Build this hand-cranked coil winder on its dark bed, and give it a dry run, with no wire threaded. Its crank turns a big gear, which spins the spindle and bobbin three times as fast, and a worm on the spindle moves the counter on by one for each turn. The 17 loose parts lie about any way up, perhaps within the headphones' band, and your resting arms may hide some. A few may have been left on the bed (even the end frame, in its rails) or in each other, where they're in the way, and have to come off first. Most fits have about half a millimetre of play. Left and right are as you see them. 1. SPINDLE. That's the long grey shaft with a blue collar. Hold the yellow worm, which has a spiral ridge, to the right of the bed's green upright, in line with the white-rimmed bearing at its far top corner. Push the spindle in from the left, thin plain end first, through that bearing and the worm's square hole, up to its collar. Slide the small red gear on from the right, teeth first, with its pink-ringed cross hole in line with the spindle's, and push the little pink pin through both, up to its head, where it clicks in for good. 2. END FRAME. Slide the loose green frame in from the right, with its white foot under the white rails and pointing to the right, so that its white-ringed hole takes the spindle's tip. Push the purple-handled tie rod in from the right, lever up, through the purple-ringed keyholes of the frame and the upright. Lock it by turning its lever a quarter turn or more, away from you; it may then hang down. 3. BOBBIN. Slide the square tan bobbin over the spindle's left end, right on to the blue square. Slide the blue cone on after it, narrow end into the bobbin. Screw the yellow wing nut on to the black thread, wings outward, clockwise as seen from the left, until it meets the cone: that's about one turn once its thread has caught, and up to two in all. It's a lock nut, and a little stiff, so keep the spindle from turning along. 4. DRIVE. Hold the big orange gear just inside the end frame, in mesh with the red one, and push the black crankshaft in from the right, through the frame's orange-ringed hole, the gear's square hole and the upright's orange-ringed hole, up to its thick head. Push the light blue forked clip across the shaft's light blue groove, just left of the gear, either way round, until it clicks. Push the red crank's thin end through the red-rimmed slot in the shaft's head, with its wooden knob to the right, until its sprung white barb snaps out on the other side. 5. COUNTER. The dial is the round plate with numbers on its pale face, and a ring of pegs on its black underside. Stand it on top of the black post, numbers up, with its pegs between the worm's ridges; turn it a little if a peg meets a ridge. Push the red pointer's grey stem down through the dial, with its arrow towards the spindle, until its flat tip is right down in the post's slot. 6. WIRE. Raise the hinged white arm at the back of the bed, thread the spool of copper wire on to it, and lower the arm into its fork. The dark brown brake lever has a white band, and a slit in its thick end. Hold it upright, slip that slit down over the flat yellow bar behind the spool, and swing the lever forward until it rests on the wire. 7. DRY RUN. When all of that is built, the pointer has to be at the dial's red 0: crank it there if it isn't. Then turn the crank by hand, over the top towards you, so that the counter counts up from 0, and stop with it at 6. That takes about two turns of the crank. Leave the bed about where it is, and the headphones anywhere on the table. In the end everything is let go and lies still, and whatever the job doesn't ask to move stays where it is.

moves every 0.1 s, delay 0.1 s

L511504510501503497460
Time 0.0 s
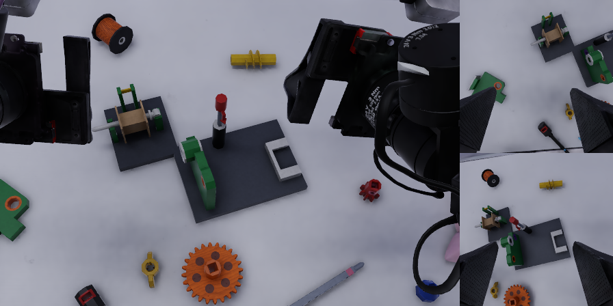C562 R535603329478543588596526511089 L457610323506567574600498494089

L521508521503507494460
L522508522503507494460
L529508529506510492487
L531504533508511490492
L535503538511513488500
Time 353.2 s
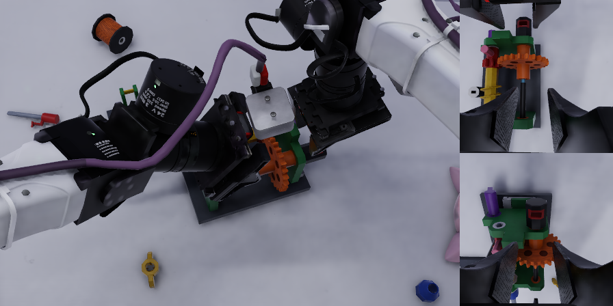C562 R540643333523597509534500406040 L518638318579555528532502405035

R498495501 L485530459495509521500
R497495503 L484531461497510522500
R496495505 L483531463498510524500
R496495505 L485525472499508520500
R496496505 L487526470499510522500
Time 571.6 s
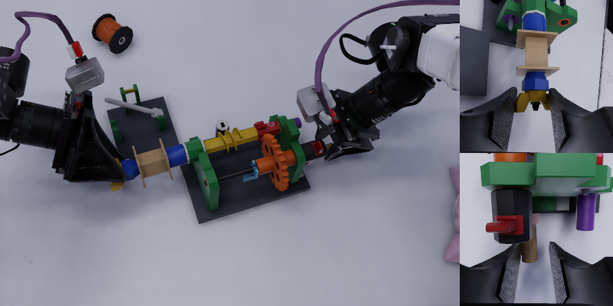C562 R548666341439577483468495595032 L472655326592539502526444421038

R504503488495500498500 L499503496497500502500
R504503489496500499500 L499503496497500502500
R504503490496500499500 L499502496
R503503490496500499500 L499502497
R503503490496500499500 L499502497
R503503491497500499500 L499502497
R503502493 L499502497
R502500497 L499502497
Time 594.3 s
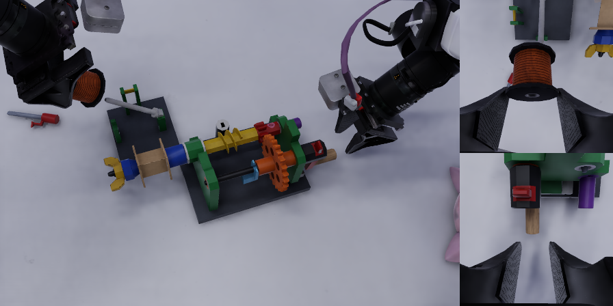C562 R554659340440577480467499594032 L454634347544588519533504406056

L506509494496503494490
L505510493496503495490
L505510493495502495490
L504509493495502496490
L504505496497501497490
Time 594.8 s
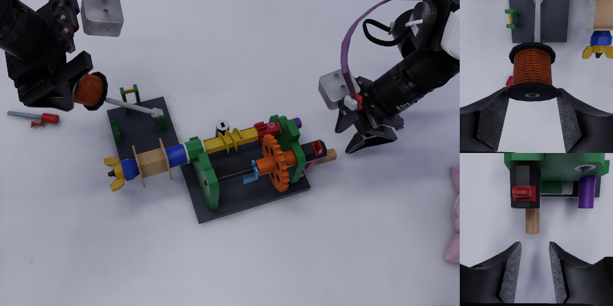C562 R554659340440577480467499594032 L455635346547587517532502405056

L503505497497501498490
L501505497
L500504498
L499504498
L499504499
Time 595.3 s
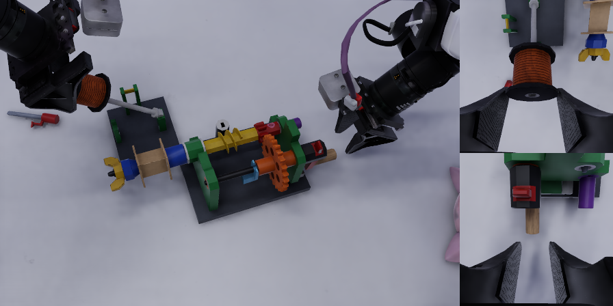C562 R554659340440577480467499594032 L456635345549585516531500405056

L499504499
L499504500
L499504500
L499503501
L499502501
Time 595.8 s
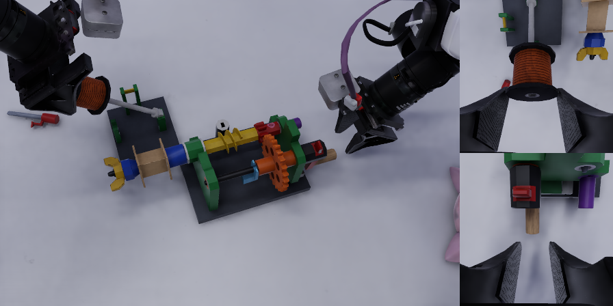C562 R554659340440577480467499594032 L455635345549586515531499405056

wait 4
L501502502
L502504502
L502506503
L503508504501500500490
L503507504
L503506503
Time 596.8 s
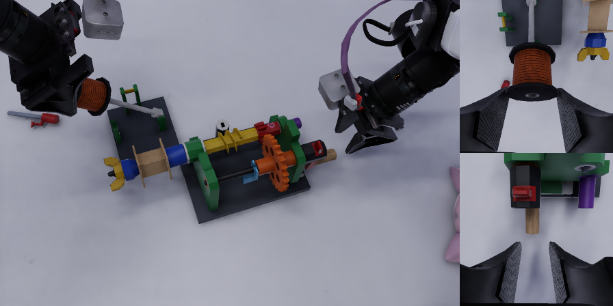C562 R554659340440577480467499594032 L455637345549586514531498405056

L503504503
L503503503
L503503502
L503503502
L503503502
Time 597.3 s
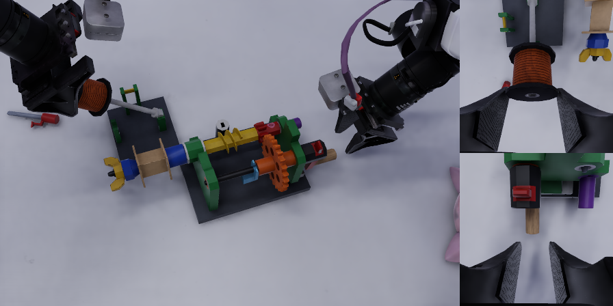C562 R554659340440577480467499594032 L455637345549586515531499405056

L502501501
hold
hold
hold
hold
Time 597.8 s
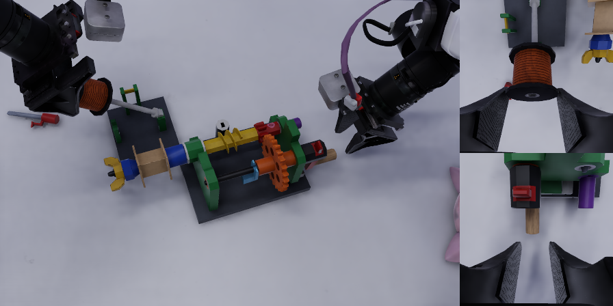C562 R554659340440577480467499594032 L456638346549586515531499405056

L502501499
L504503499
L504502499
L503501500
hold
hold
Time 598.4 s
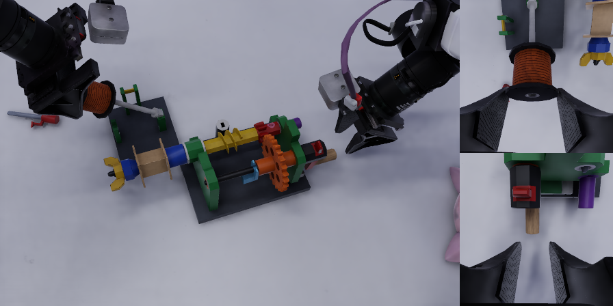C562 R554659340440577480467499594032 L457639346549586515531499405056

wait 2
L501501500
L503502501
L505504501
L506504502
L505505502
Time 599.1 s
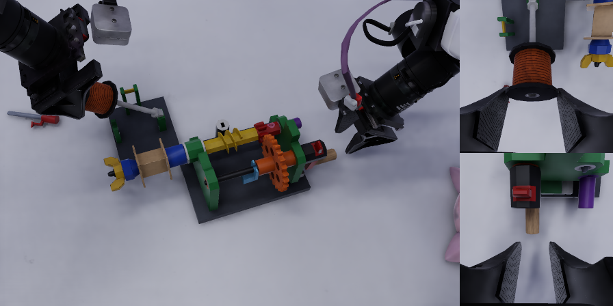C562 R554659340440577480467499594032 L457640346549586515531499405056

L505505503
L505506502
L506507503
L506508503
L506508503
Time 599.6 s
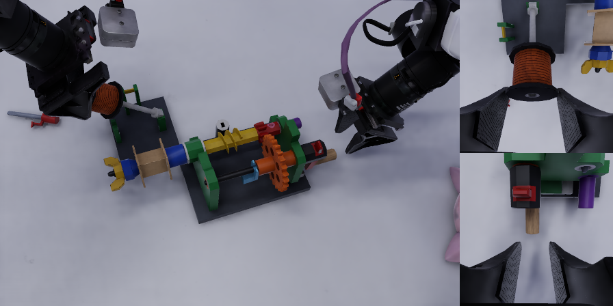C562 R554659340440577480467499594032 L459641346549586516531500405056

L504506502
L502505502
L501503501
L500503501
L500503500
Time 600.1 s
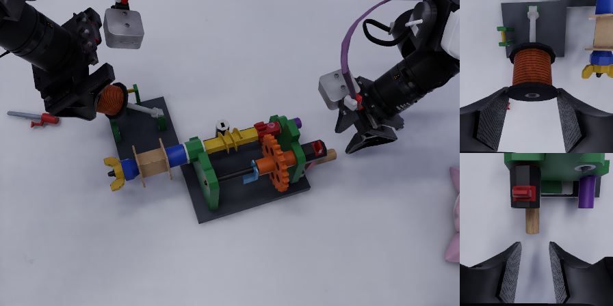C562 R554659340440577480467499594032 L460642347549586516531500405056

L500503500
L500503500
L500502500
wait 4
L502502501
L504504502
L505505502
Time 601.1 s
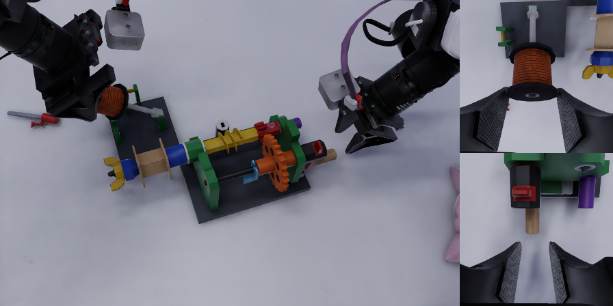C562 R554659340440577480467499594032 L461643347549586515531499405056

L507506502
L506506503
L506505503
L506505503
L506506503
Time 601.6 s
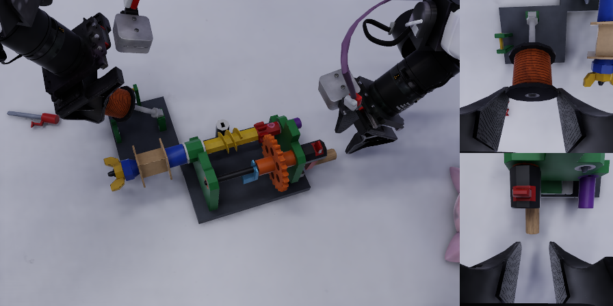C562 R554659340440577480467499594032 L463645348549586515531499405056

L506505503
L506506503
L506506503
L505505503
L506505503
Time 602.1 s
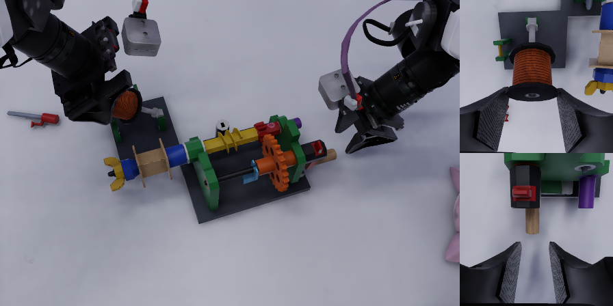C562 R554659340440577480467499594032 L465647348549586515531499405056

L506505503
L506505503
L506506503
L506506503
L506506503
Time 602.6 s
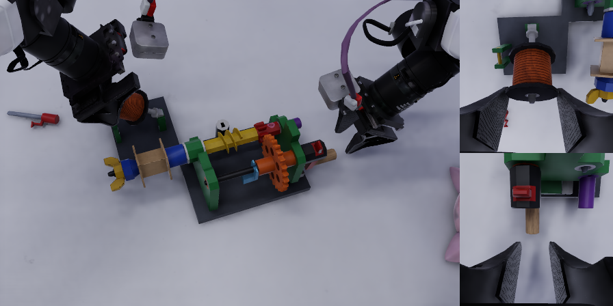C562 R554659340440577480467499594032 L467649349549586515531499405056

L506506503
L506506504
L506505503
L506505503
L506505503500500499490
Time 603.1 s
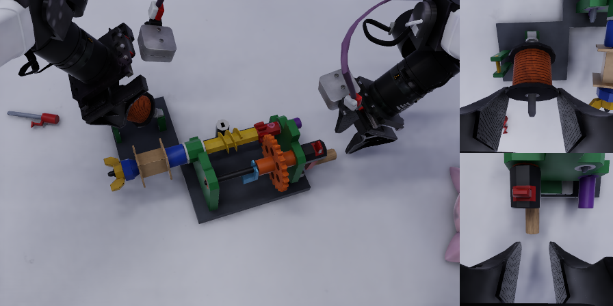C562 R554659340440577480467499594032 L469652350549586515531499405056

L506505503
L506506504
L507505504
L507503503
L506503503
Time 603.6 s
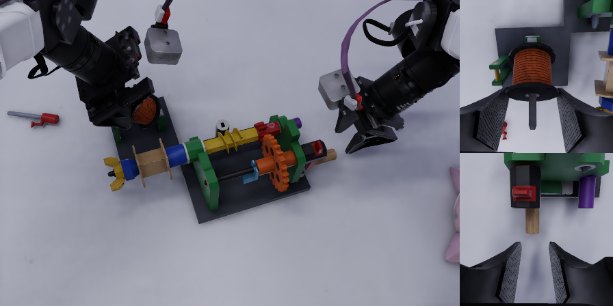C562 R554659340440577480467499594032 L471654351549586514531498405056

L505502503
L504501502
L503500502
L502500502
L502499502
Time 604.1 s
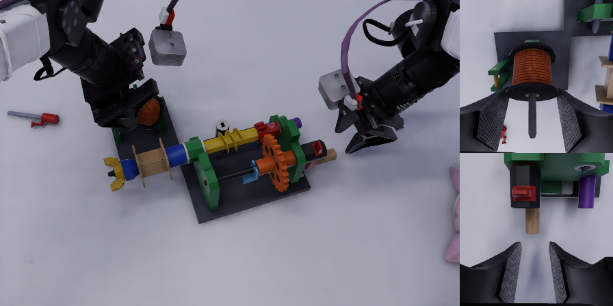C562 R554659340440577480467499594032 L473655351549586514531498405056

L502499502
L502499501
L501499501
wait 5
L499501500503500494490
L497503500505499488490
L497503499506499485490
L500500500500500500490
L500500500500500500490
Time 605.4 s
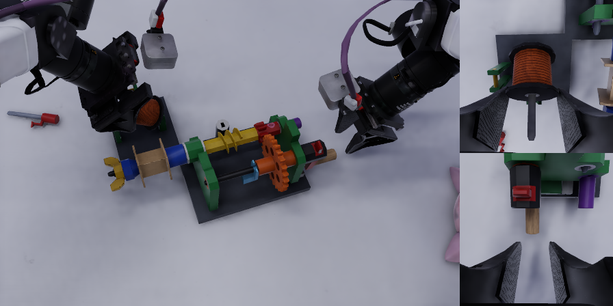C562 R554659340440577480467499594032 L472656351556581518532500405056

L498499501
L497500500
L498500500
L496502500503500494490
L494503499505500487490
L494505499507500482490
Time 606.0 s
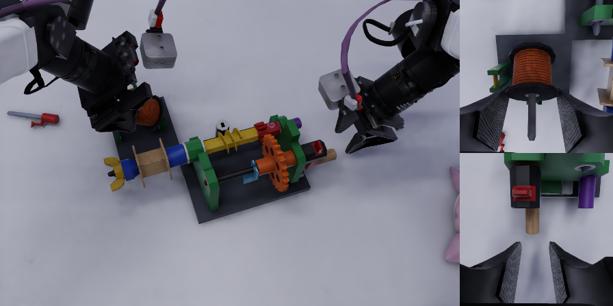C562 R554659340440577480467499594032 L472657351556580519532500405056

L496506498507501480490
L497504499506501484490
L498504499506502485490
L497504499506501485490
L497503499505501487490
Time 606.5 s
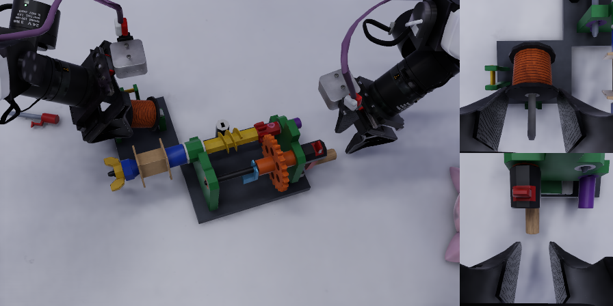C562 R554659340440577480467499594032 L471659350572565524532500405056

L497503499506501486490
L497504498505500486490
L497503499505500487490
L498503499505500486490
L498504498505500485490
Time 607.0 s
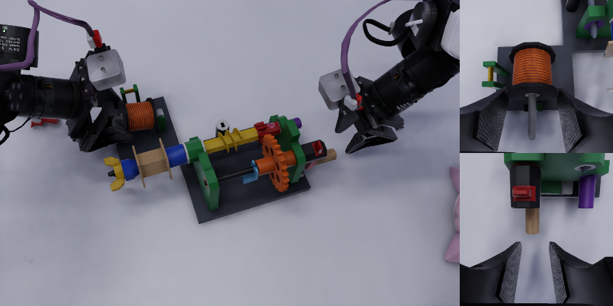C562 R554659340440577480467499594032 L470661350582550528531501405056

L498503499504501486490
L498502499502501489490
L498500499499501493490
L498499499499501496490
L498498499
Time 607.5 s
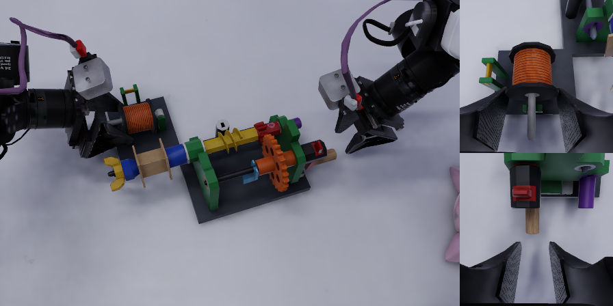C562 R554659340440577480467499594032 L470663350587539530532502405056

L498499499
L498498499
L499498499
hold
hold
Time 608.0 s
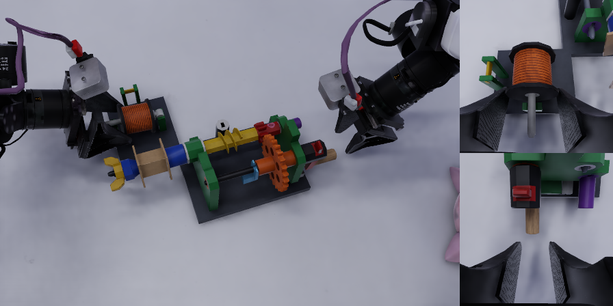C562 R554659340440577480467499594032 L470663350588537529531501405056

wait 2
L499501500501500497490
L498503500502500494490
L498505500503500490490
L498506500504500488490
L500503501504500491490
L501501501503500495490
